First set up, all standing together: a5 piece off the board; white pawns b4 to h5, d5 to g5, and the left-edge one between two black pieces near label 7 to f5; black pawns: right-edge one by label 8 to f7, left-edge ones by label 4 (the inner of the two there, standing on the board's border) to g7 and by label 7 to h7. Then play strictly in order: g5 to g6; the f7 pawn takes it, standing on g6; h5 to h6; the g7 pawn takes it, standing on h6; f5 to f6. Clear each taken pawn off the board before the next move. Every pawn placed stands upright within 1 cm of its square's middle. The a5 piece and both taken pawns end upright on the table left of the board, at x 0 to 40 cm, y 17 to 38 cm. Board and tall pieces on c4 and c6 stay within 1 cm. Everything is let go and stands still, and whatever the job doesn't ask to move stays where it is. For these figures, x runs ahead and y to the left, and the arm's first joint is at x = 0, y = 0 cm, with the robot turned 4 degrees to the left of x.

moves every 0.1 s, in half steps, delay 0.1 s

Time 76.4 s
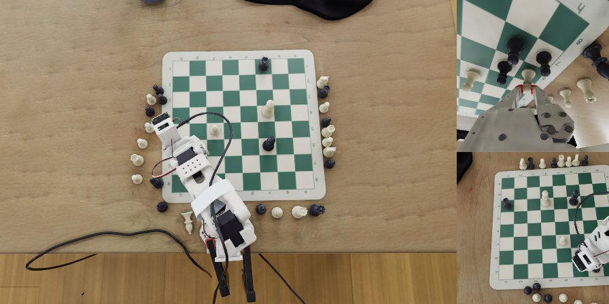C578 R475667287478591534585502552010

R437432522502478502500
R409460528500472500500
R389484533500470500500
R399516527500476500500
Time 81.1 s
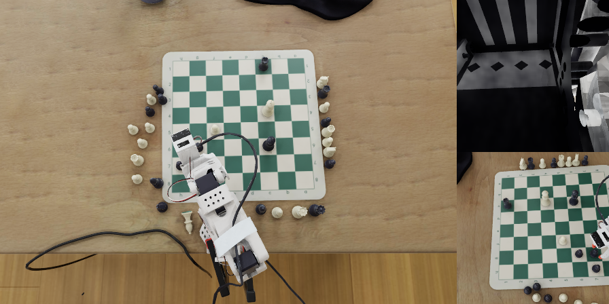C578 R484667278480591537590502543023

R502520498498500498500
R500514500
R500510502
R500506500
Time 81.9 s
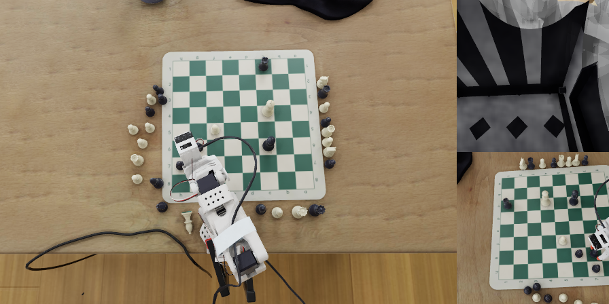C578 R484670278480591538591502542023

R500500500500500500483
R500500500500500500491
hold
hold
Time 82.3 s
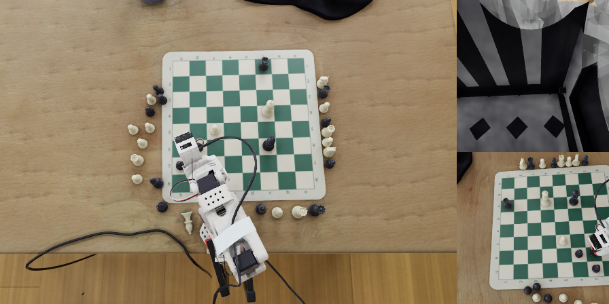C578 R484670278480591537591502542010

hold
R494482504500496500500
R488464508500492500500
R465468529504486502500
R445480547504482502500
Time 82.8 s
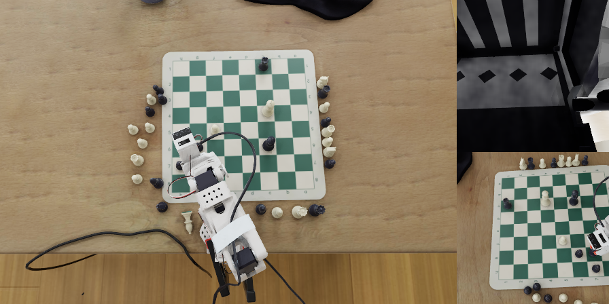C578 R482666281480591537590502544010

R451500537500484500500
R463514527500488500500
R482520512498494498500
R494522498
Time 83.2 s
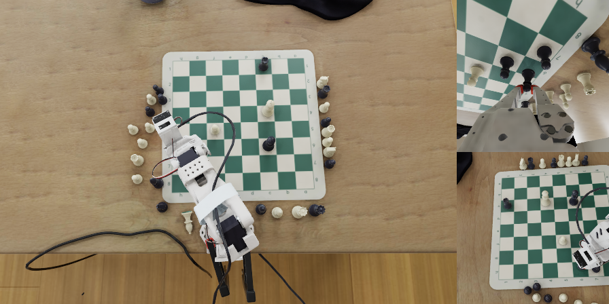C578 R475668287477591535586502551010

R498516496
R498512496
R496506498
hold
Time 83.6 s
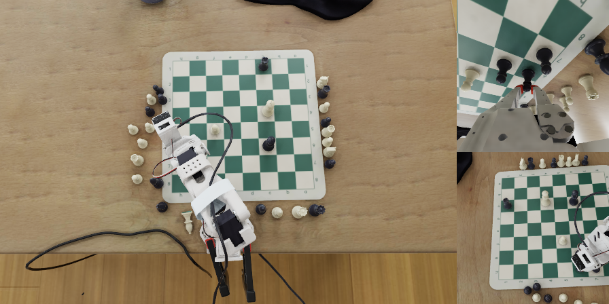C578 R475670287477590536586502551010

hold
hold
hold
hold
hold
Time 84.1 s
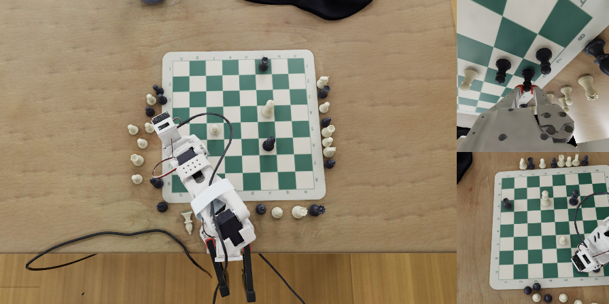C578 R474670287476590536586502551010

hold
R504496502500502500514
R508496504498504498514
R504476508502504502510
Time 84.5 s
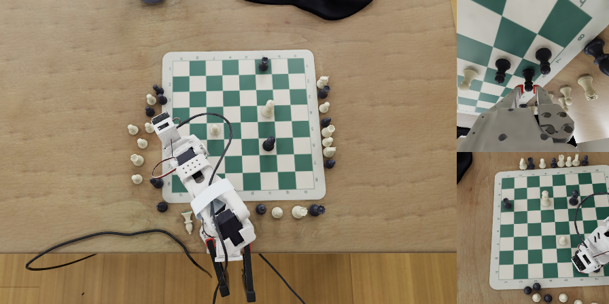C578 R474671287477591535586502551021

R500456510506502504500
R511444522514512508500
R529442529518522508500
R545466537520532509500
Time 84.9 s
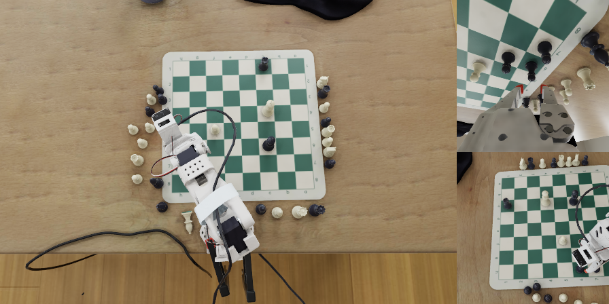C578 R477663288478589539589502546023

R555490541520538509500
R543510527512530504500
R528522513504518500500
R516512506502508500500
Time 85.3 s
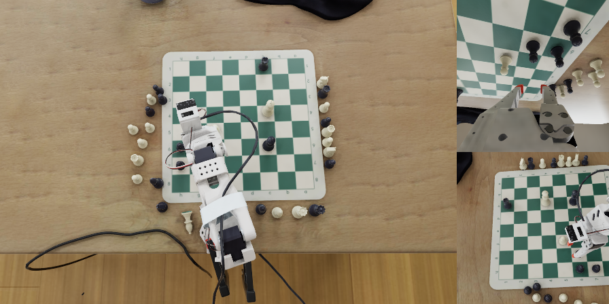C578 R485663294483584551596502528023

R508504502
R504498504
R506498504
R504498502
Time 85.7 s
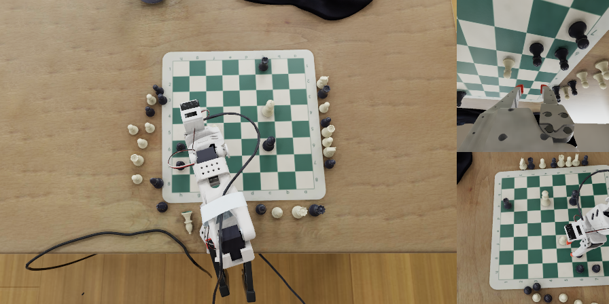C578 R485664294484585551596502528023

R504498502
R502498502
hold
hold
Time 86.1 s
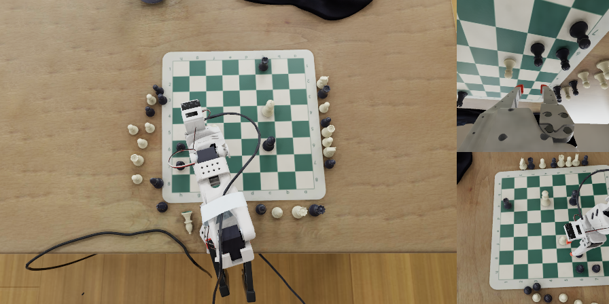C578 R486664295484585551596502527023

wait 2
R518496510494512498500
R533496521486522498500
R535508523484522498500
R532522519484518498500
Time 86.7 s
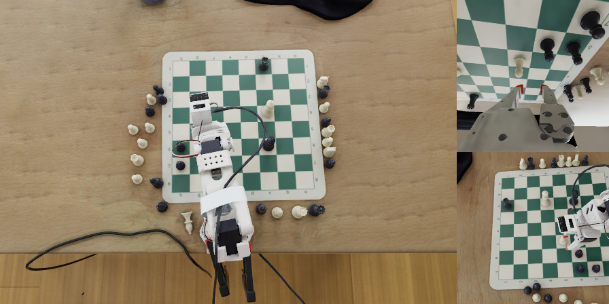C578 R491665298491588546599502515023

R516528506488510498500
R504528496494502500500
R500522494
R500516494
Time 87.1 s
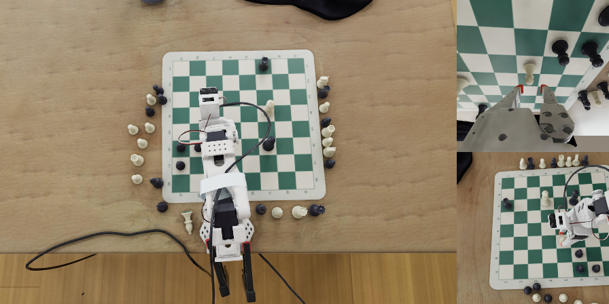C578 R493669299494590543599502511023

R500508498
R500506498
R500504498
R500502496
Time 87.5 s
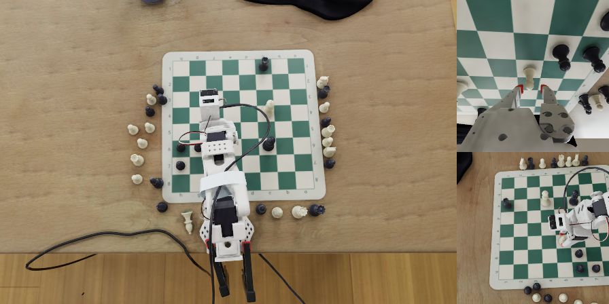C578 R493670299494590542599502511023

hold
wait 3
R500500500500500500483
R500500500500500500483
R500502500498500500491
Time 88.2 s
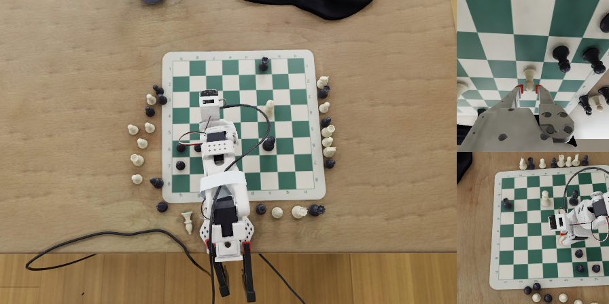C578 R493670299494591542599502511010

hold
hold
hold
R496486488500498500500
R495470476500496500500
